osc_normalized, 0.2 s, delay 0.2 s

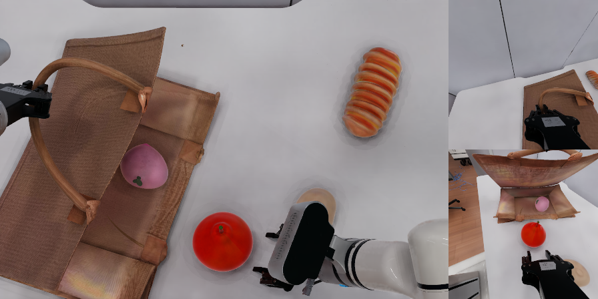R 279 -7 51, 20 49 -85, 93 -37 1, 45. L 470 306 193, 58 -15 -80, -26 -97 0, 13. Camera 103 58 1043, 32 0 -95, 0 -100 0

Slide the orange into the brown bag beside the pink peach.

[0.061, 0.151, -0.012, 0.028, -0.010, 0.014, -0.62, 0.000, 0.000, 0.000, 0.000, 0.000, 0.000, 1.00]
